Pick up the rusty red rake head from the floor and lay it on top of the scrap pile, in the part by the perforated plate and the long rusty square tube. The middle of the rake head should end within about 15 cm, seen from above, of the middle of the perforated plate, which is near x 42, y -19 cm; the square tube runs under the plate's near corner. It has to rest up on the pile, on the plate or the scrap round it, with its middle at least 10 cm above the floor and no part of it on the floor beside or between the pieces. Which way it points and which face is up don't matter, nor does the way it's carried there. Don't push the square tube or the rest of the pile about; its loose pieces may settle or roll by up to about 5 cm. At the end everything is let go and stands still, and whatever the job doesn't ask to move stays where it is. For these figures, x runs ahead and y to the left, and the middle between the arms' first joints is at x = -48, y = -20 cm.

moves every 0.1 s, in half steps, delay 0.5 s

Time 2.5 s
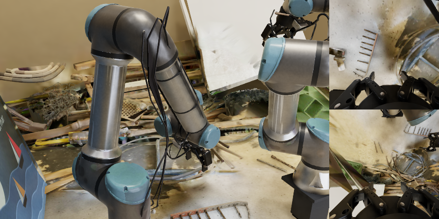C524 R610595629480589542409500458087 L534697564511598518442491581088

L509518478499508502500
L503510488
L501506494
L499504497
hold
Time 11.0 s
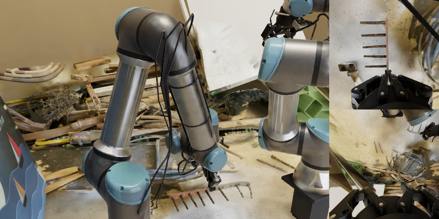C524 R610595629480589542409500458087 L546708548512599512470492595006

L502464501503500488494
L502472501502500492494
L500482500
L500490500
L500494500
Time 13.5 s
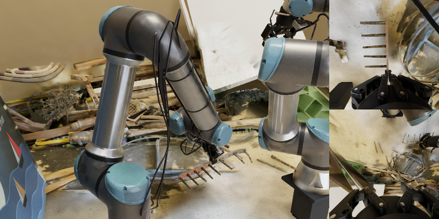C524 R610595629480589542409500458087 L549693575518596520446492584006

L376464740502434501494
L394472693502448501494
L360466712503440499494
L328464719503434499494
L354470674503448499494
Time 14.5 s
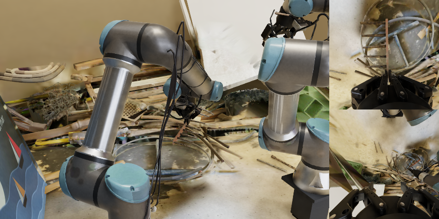C524 R610595629480589542409500458087 L524682642503596528407492536006

L326478600502456501494
L308476595503454499494
L305478585503454499494
L299478577503454499494
L305480565502456501494
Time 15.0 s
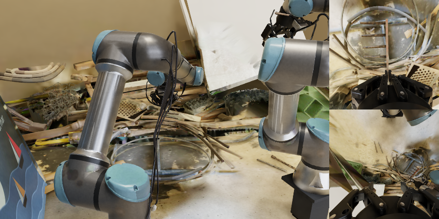C524 R610595629480589542409500458087 L497677667495596529401492508006

L333484549502462501494
L374488534502472501494
L419494520502482501494
L452498512500490500494
L475500506
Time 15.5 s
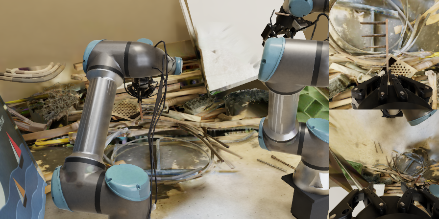C524 R610595629480589542409500458087 L468673681488595528402493483006

L487502503
L495504502
L497504501
L499504502
hold
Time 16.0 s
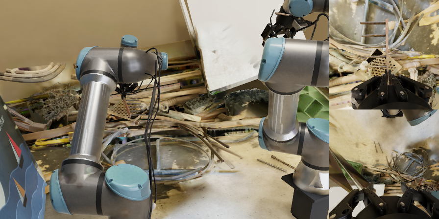C524 R610595629480589542409500458087 L450671686484595527405493470006

hold
hold
hold
hold
L500510504
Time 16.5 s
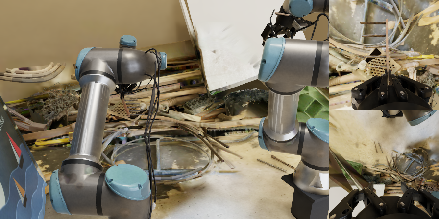C524 R610595629480589542409500458087 L449672687484595526405493469006

L499522506498500499494
L498528508
L497534512496500498494
L497536512
L497536512496500500494
L497536512496500500494
L496532509
L496530509496500498494
L496522507
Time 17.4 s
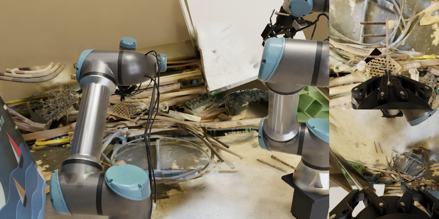C524 R610595629480589542409500458087 L449675688484595525405493469006

L497522505
L498520504
L498520504
L498518504
L500516504498500499494
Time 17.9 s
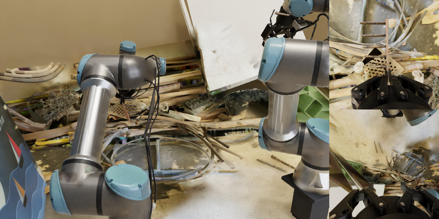C524 R610595629480589542409500458087 L448680689485596523405492469006

L498516504
L498514504
L499514502
L499512502
L499512502
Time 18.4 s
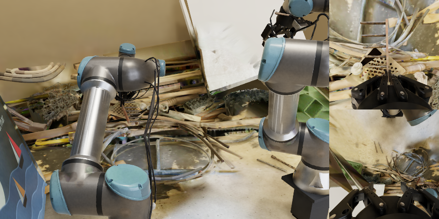C524 R610595629480589542409500458087 L448683690485596523405493469006

L499510502
L499508502
L499508502
L499508502
L499508502
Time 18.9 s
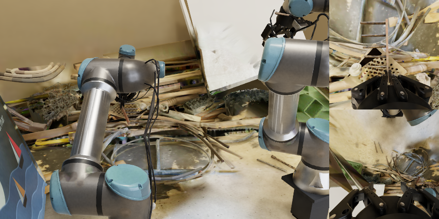C524 R610595629480589542409500458087 L448685690485596522405493469006

L499508502
L500508500
L500508500
L500506500
L500508500
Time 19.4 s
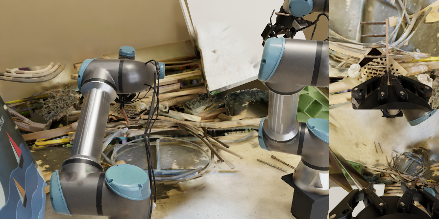C524 R610595629480589542409500458087 L448687690485596522405493469006

L500506500
L500506500
hold
hold
hold
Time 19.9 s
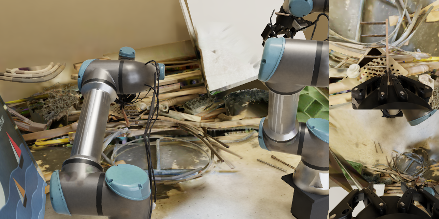C524 R610595629480589542409500458087 L448688691485596522405493469006

hold
hold
L500496500500500500520
L501496498500500500520
L501492498500500500520
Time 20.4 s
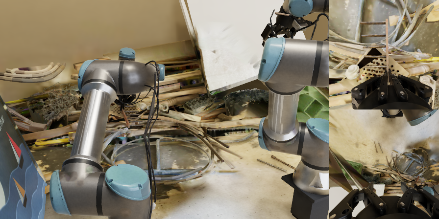C524 R610595629480589542409500458087 L448689691485596522405493469006

L502490496500500500520
L501478494500500500523
L503466490500500500510
L504460487500500500509
L505454485500500500509
L505452485
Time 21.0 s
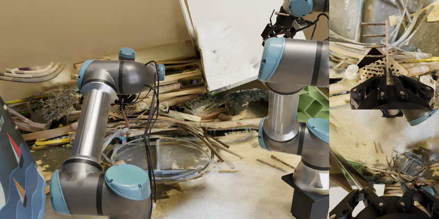C524 R610595629480589542409500458087 L448689691485596522405493469012

L506450483
L505456485
L505456485497500501540
L505456485497500501540
L505454485497500501540
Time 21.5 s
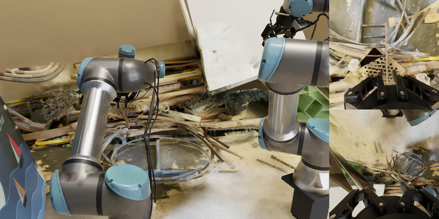C524 R610595629480589542409500458087 L448684690485596522405493469035

L505450485500500500540
L507448486500500500540
L505448485500500500529
L506450483500500500514
L506450483500500500512
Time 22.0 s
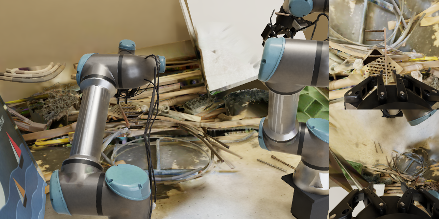C524 R610595629480589542409500458087 L449678688485597522405493469040

L504460487500500500506
L504472491
L504482493
L503490495
L502494496
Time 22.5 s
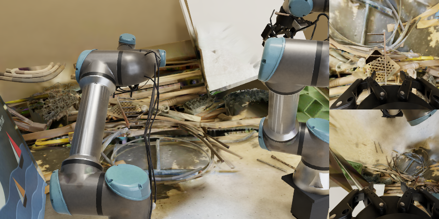C524 R610595629480589542409500458087 L449671686485597522405493469084

L502496496
L502498496
hold
hold
hold
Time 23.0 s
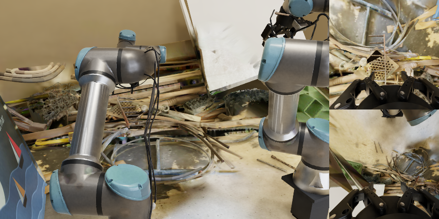C524 R610595629480589542409500458087 L450667685486597522405493469087

hold
hold
hold
hold
hold
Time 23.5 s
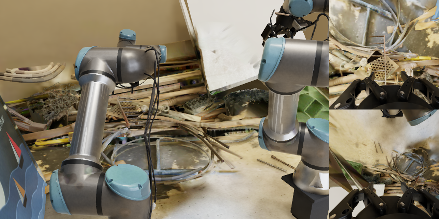C524 R610595629480589542409500458087 L450666684486597522405493469087

hold
hold
hold
hold
hold
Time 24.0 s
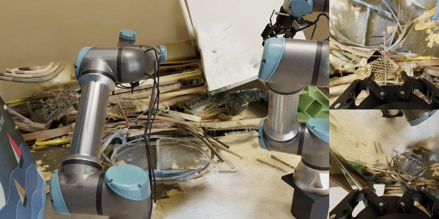C524 R610595629480589542409500458087 L450666684485597522405493469087

hold
hold
hold
hold
hold
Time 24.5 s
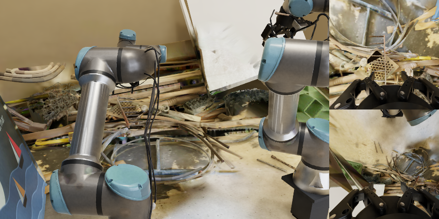C524 R610595629480589542409500458087 L450666684485597522405493469087

done
